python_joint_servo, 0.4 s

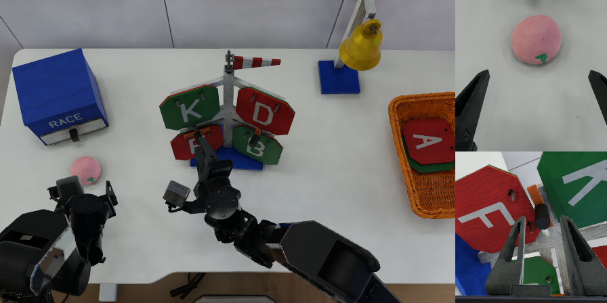R joints 56 137 -65 -62 -36 -60, 389 75 161, 93 34 -12, 23 -32 92, 34. L joints -14 115 -6 -70 25 -20, 324 327 72, 78 26 -58, 31 -95 0, 95. Camera 39 25 1035, 36 0 -93, -1 -100 0
right.servo_j([0.984, 2.399, -1.126, -1.087, -0.623, -1.053])
right.gripper.move(0.034)
left.servo_j([-0.236, 2.009, -0.096, -1.222, 0.440, -0.358])
left.gripper.move(0.095)

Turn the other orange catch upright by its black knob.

right.servo_j([0.950, 2.453, -1.238, -1.023, -0.598, -1.060])
left.gripper.move(0.097)
